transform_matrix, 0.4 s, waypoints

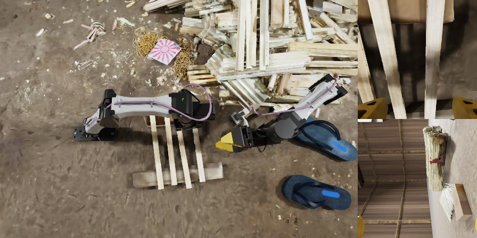R -92 -147 324, -14 99 0, 1 0 -100, 92. L 9 -45 164, 2 -12 -99, 15 -98 12, 56. Camera -221 -3 1031, 28 0 -96, 1 -100 0
right matrix: 0.991 0.006 -0.137 -0.092 0.137 0.002 0.991 -0.147 0.006 -1.000 0.001 0.324; gripper: 0.092
left matrix: 0.988 0.151 0.019 0.009 0.152 -0.981 -0.118 -0.045 0.001 0.119 -0.993 0.164; gripper: 0.056

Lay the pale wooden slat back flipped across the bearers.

right matrix: 0.990 0.006 -0.138 -0.092 0.138 0.001 0.990 -0.146 0.006 -1.000 0.001 0.323
left matrix: 0.988 0.149 0.031 0.006 0.150 -0.988 -0.039 -0.014 0.024 0.044 -0.999 0.177; gripper: 0.060
